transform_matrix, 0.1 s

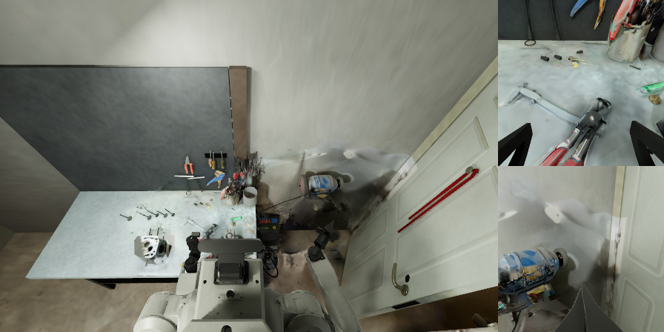R 438 -516 307, 77 -63 13, -64 -77 0, 0. L 445 230 139, 93 -4 -37, -3 -100 2, 89. Camera -65 -46 1344, 66 -1 -75, -1 -100 1
right matrix: -0.096 -0.635 0.766 0.438 0.084 -0.772 -0.630 -0.516 0.992 0.004 0.128 0.307; gripper: 0.000
left matrix: 0.369 -0.034 0.929 0.445 0.004 -0.999 -0.038 0.230 0.929 0.017 -0.369 0.139; gripper: 0.089

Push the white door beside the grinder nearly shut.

right matrix: -0.055 -0.812 0.580 0.392 0.079 -0.583 -0.809 -0.588 0.995 0.001 0.096 0.320
